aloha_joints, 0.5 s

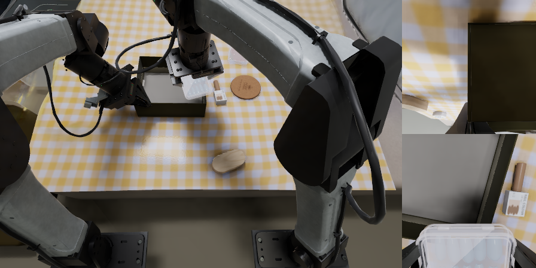R joints 33 122 117 -75 4 17, 385 10 136, 18 3 -98, 27 -96 2, 69. L joints 0 111 82 -64 32 -92, 347 138 84, -4 -53 -84, 100 2 -6, 2. Camera 48 0 551, 41 -1 -91, -2 -100 0
[-0.009, 1.930, 1.439, -1.124, 0.563, -1.604, 0.02, 0.584, 2.136, 2.042, -1.301, 0.075, 0.305, 0.70]

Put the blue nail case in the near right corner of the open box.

[-0.009, 1.930, 1.439, -1.124, 0.563, -1.604, 0.00, 0.619, 2.331, 2.335, -1.441, 0.168, 0.515, 0.60]
